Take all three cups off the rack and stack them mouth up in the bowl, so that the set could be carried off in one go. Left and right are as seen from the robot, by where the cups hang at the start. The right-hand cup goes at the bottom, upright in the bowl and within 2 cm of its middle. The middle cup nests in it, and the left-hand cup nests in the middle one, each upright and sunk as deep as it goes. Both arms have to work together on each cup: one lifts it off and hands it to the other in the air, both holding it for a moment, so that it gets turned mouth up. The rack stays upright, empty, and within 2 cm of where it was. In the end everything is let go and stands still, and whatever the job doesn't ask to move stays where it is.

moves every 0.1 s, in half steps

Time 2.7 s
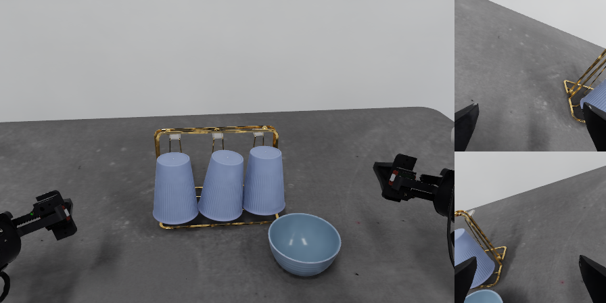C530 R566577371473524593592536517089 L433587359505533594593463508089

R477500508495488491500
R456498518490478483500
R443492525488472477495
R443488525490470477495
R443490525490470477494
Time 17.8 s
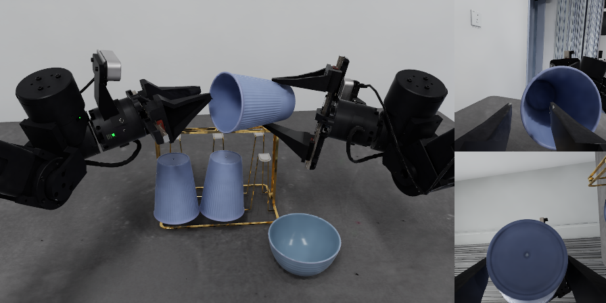C530 R515553381405485526482598490064 L494548377589482541542497409031

L537510530
L532512527
L518506518
L509500511
L505502509
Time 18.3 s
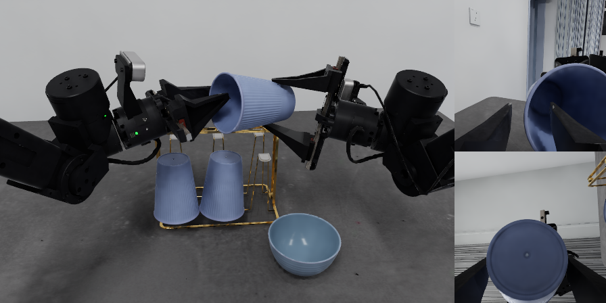C530 R515553381405485526482598490064 L499549380589482541542497409031

L501502506500498500469
L500500504500498500469
L500500504500498500483
hold
hold
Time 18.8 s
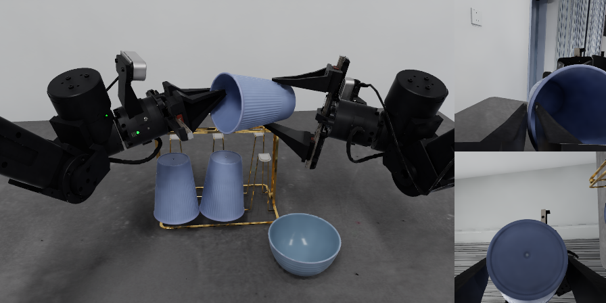C530 R515553381405484526482598492064 L499549381589481542542497409004

hold
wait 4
R500502500496500500519
R500502500496500500519
R500502500498500500516
R500498498506500501500
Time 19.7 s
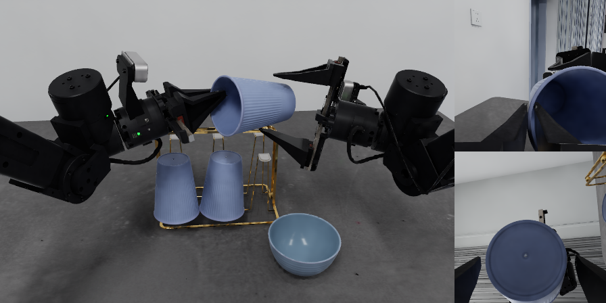C530 R515553381405485526482598488081 L499550381589482542543500410004

R500496498506500501500
hold
hold
R529504495504502498500 L483496486496498502497
R559510492504502496500 L466496473493496505497
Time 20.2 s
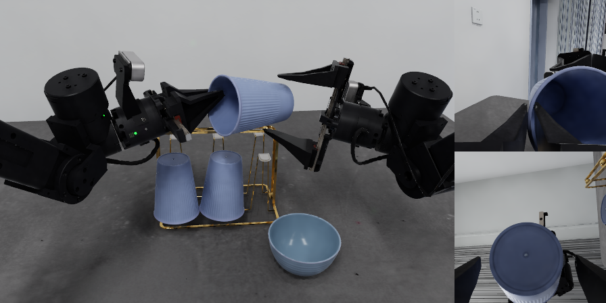C530 R517554381405485527482598489081 L499549380589482543543498410004

R575512491 L457496466491496509497
R566508486511500485500 L486516479482494518497
R558508485517500473500 L513532489473492526497
R545510486521502466500 L528542499469488529497
R535512491520502464500 L530542501471486531497
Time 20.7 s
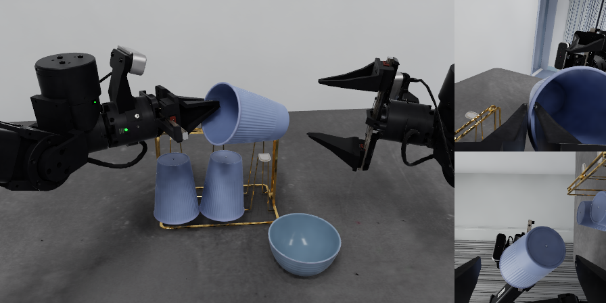C530 R533554378404497528498600503081 L498552375587504549549489413004

R531512491520504464500 L530540501473486532497
R533514491521504464500 L528538501473486532497
R533516489521504464500 L528536501473486530497
R531514487523502464500 L528538501471486529497
R533512487524502462500 L528538499471486529497
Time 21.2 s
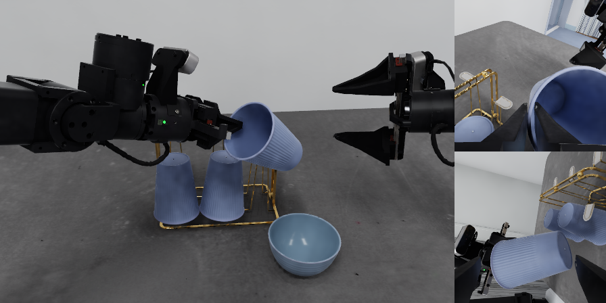C530 R540556376407518532526595520081 L506560375578535552560484421004

R533510489524504462500 L528536499473486530497
R533508489524504462496 L528536499473486530497
R535508489524504462500 L528536499471486529497
R535506489524504462500 L528534497471486529497
R535506489524504462500 L526536496471486529497
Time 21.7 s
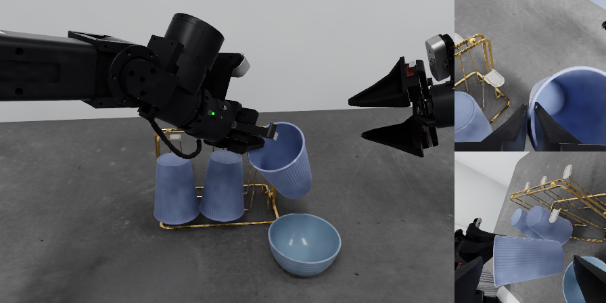C530 R548557374417537540552578534078 L514568374562563548571483431004

R535504491523504464500 L526536496471486529497
R535504491523504464500 L527536494471486529497
R535504491523504464500 L527536494471488529497
R535502491524504462500 L525536494471488529497
R537502491524504462500 L525536494471486531497
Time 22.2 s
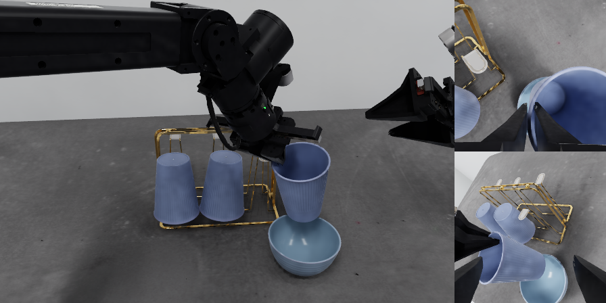C530 R556558372430551551572553545078 L522575374541584536580486442004

R537500491523504464500 L525536492471486531497
R537500491523504464495 L511526491482490520497
R535500491523504464495 L497516494493496511497
R523500494516504477500 L494502499
R521502494512504479500
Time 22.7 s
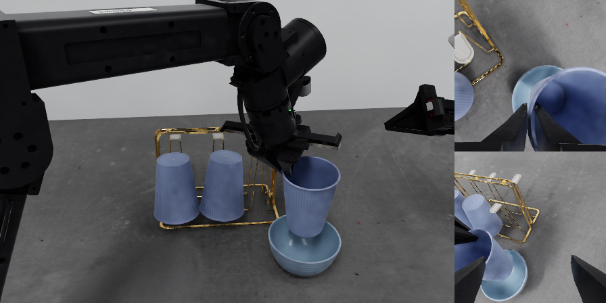C530 R562558370445556562583526550074 L524579372530591528584489447004

R522502496512504479500
R525500494514504477500
R516502496509502487500
R514500497509502489500
R514500497509502487500
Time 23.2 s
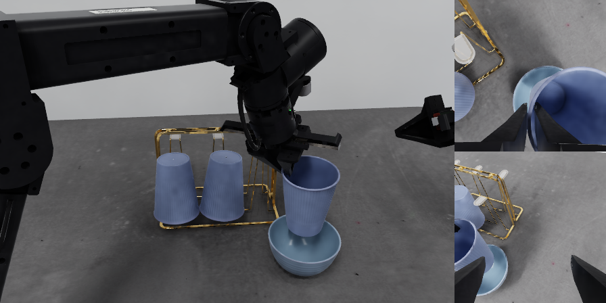C530 R566559369453558567586511550074 L524579373530591529584490447004

R516498498512504483500
R518500496512504483500
R514498497509502489500
R508498499505502494500
hold
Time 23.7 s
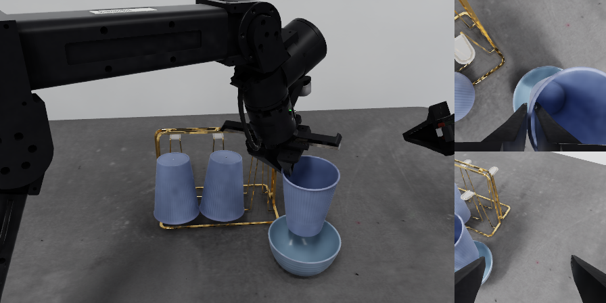C530 R569559369459557571587500550074 L524579373529591529584490447004

hold
hold
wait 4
L502514496498500504497
L507530493495500506497
L505546494495500506497
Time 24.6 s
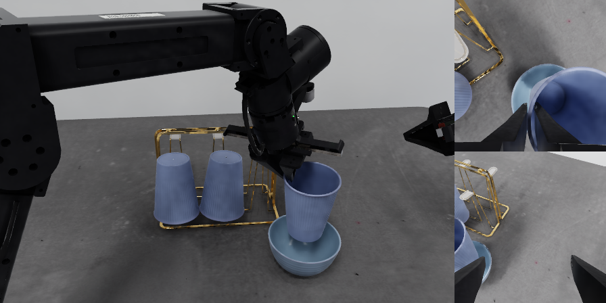C530 R569558369460557572587499549074 L525582372527592528584491447004

L500552496
L500552502
L502550504
L504534504
L504522504
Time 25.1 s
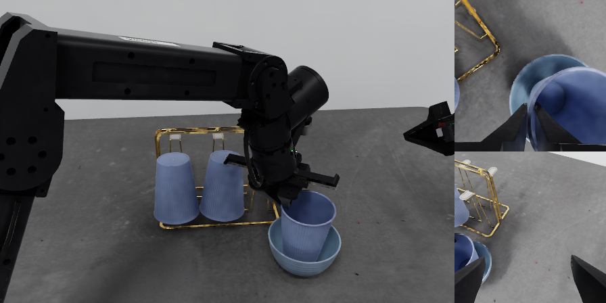C530 R569558369460557572587499549074 L525594371526593526584492447004

L504510504
L500506502
L500504502
L498504502
L498504500500498500523
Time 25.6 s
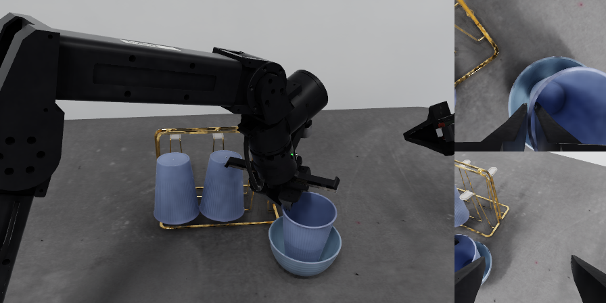C530 R569558369460557572587499549074 L525595372527592527584491447006

L498504500500498500523
L498502500500500500517
hold
hold
hold
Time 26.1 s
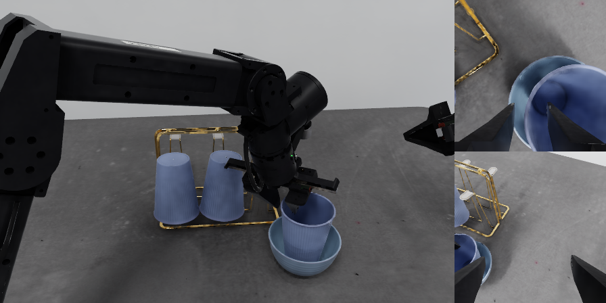C530 R569558369460557572587499549074 L525596371527593527584491447026

hold
L500468500
L500436500
L487424505506492501506
L471434507510484503506
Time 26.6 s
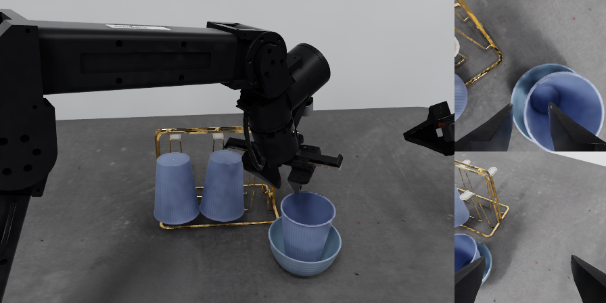C530 R569558369460557572587499549074 L525587372528592529585491448028

L457460512516474505512
L454476516522470506509
L454490518524468506513
L456494520524468504509
L456490522524468502513
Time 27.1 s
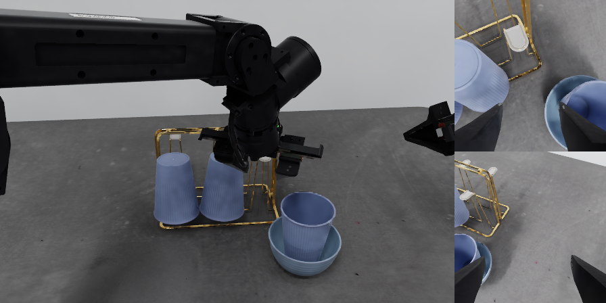C530 R569558369460557572587499549074 L514581376514586549595503469049

L456488524526466502509
L472492515518478502505
L475494514516480502509
L475492512516482502508
L473492513516480502505
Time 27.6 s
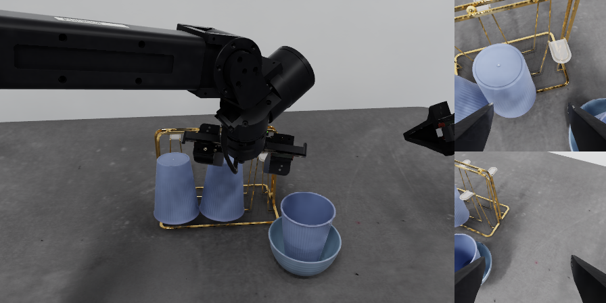C530 R569558369460557572587499549074 L507580379503579561598508485063

L483494508510486501500
L485494507508488501509
L483496506508490501508
L481496506510488501505
L483494508510488501500
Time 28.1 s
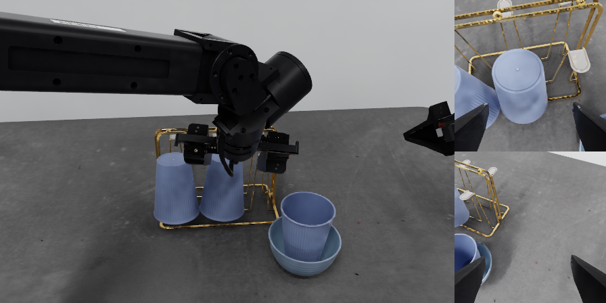C530 R569558369460557572587499549074 L503579380496574567599509495071

L483494508510488501500
L483494506510488501500
L488496503506492501500
L494496501
L498496500
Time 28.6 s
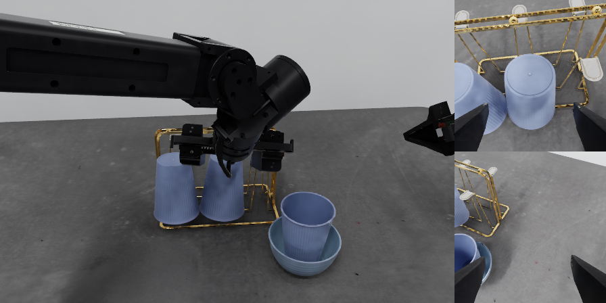C530 R569558369460557572587499549074 L501579381493572569600510501072

hold
hold
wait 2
L497516514502498500500
L497534528502496496500
L497542536
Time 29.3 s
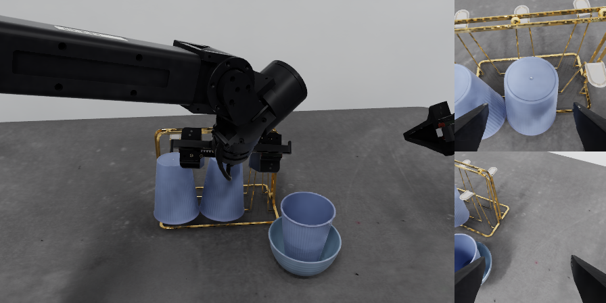C530 R569558369460557572587499549074 L500582384492570571600508503072

L499542534500498498500
L503538530
L503538528
L502530522
L502524516
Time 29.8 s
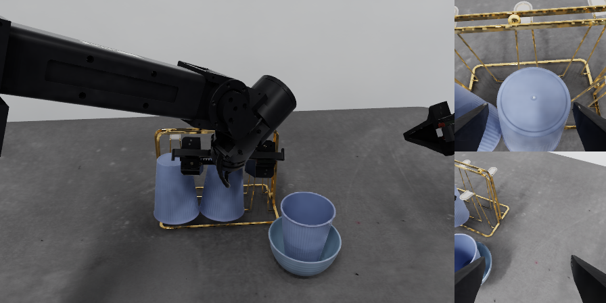C530 R569558369460557572587499549074 L500588391491570571600508505072

L503516510
L501516506
L502512502496502500460
L502512500496502500460
L502510500496500500460
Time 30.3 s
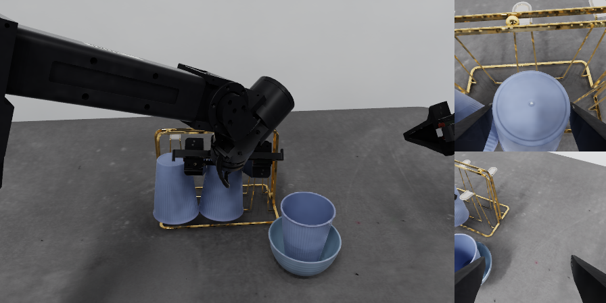C530 R569558369460557572587499549074 L500589392491570571600507505063

L502510500496502500460
L502510498496502500460
L502484496
L500456496
L498430498
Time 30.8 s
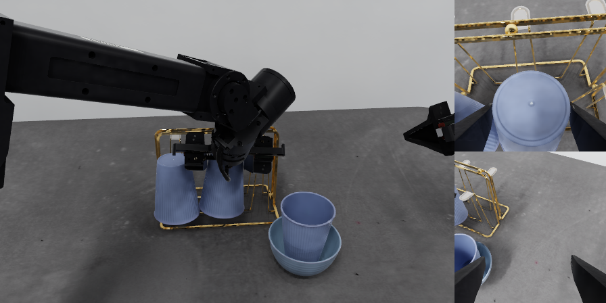C530 R569558369460557572587499549074 L500586391492572569600508503063

L500416500
L496410498
L496410498
L496412498
L496414498
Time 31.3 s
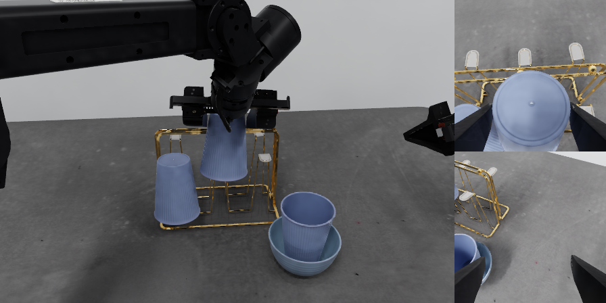C530 R569558369460557572587499549074 L501566392493572570600506503063

L494448495
L493458493495496491490
L493454491488494481490
L491460491485494468490
L489480491481492464490
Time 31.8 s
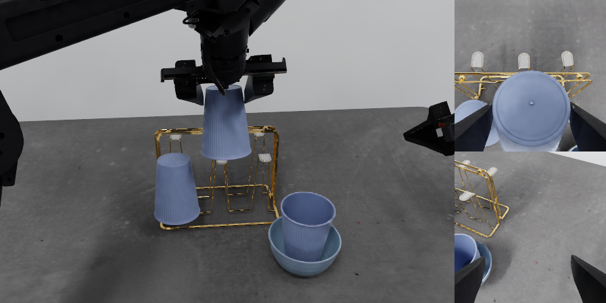C530 R569558369460557572587499549074 L500557391499577564600496505063

R482496502505492507495 L493494489479492462490
R463492505511486513495 L493490487481492462490
R451486505514482519492 L493486487484492460490
R449482507516482520495 L495486491484494460490
R451480507516482520493 L497486494484494460490
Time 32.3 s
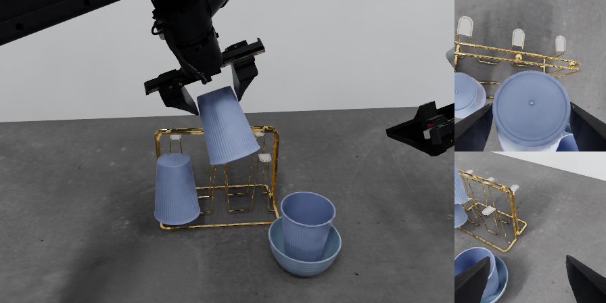C530 R561557369447546571581503559064 L497558388522585549594468514063

R451480507516484520500 L499486492484494460490
R451480507516484520493 L499486492484492460490
R451480505516482520500 L499484492484492460490
R453480506516482520494 L499484494484492460490
R453480506516482520500 L499484494484494458490
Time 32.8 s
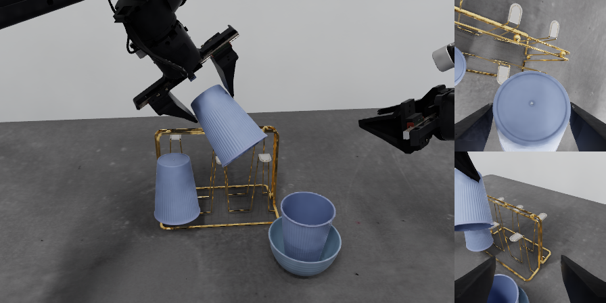C530 R549554371431530566571507570055 L496557386544582536579446528063

R453478508518484520494 L499482494484494458490
R453478508518484520495 L499482494484494460490
R453478506516484520493 L499480492484494460490
R453478508516484520495 L499482492484494460490
R455480508516484520494 L499480492486494460490
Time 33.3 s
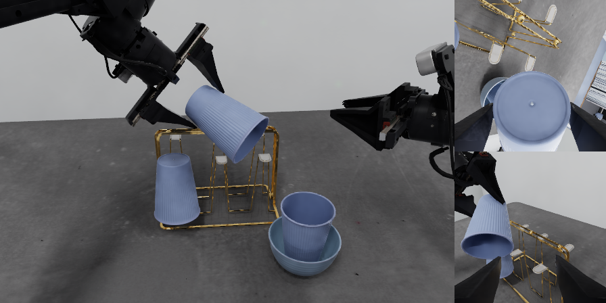C530 R538551372419511558559507580045 L494557383565572526559431543063

R455480508516484520500 L499480492486494458490
R455478506516484520493 L499478494486494458490
R455478506516484520495 L499476494484494458490
R459480506516486520493 L499478494485496462490
R465482505515488515500 L499478494489496467490
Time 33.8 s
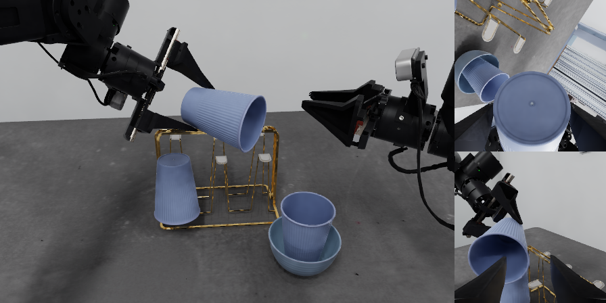C530 R527548373412493547546505588035 L492556382582554520535426557062

R474484504513490513500 L501480494492498473490
R485490505507494509500 L502480496498498482490
R488494503505496507500 L502480498499498486490
R486494503503494506500 L500482498499498486490
R484496502503494506500 L498482498500500484490
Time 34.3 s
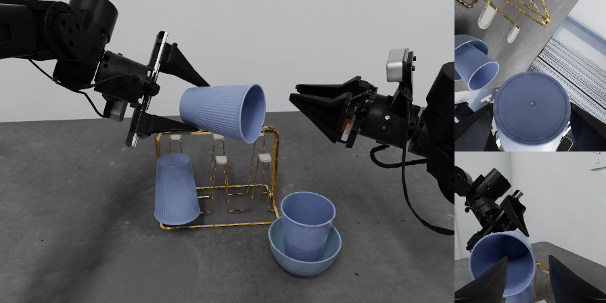C530 R523546373410484541541503591034 L492556381587545519524426563062

R486496503503494506500 L498484496498500484490
R486496503505494507500 L500482496497500486490
R486498503503496506500 L500482496499498486490
R492498501 L500484498503500490490
L500484500505500494490
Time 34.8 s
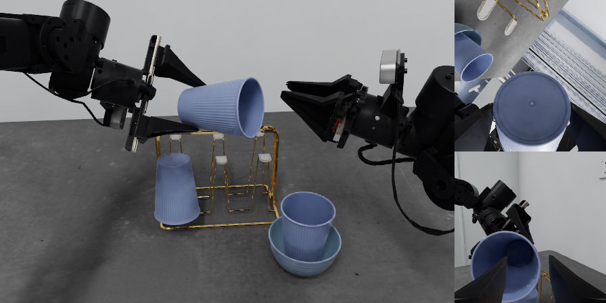C530 R520545373409479537537501593034 L492555380591538519517427566062

R500502504 L502486498
R500504504 L502486498
R500504504 L502486498
R500504504 L502490498
R500504502 L502492498
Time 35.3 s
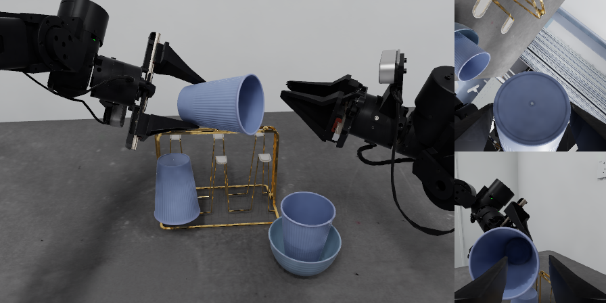C530 R520545373410479537538501593034 L492554380591537519517426565062

L502494500
hold
hold
hold
hold
R478506516498498496500
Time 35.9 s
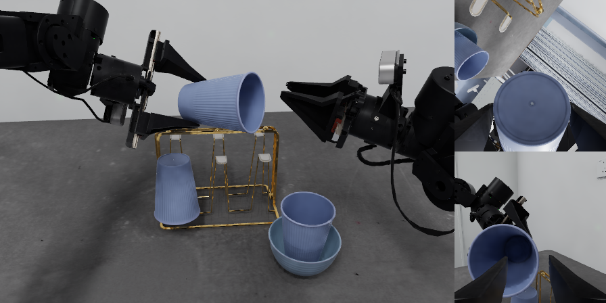C530 R520545373410479537538502593034 L492553380591537519517425565062

R457514530497496494500
R451514534
R453510528
R468500517
R481494512506500501500
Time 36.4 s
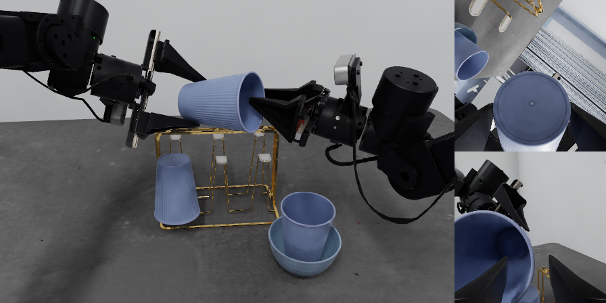C530 R510550380408484536536505593034 L492553380591537519517425565062

R491490505506500503500
R496492504
R498492502506500501466
R498492500504500500466
R500492500504500500480
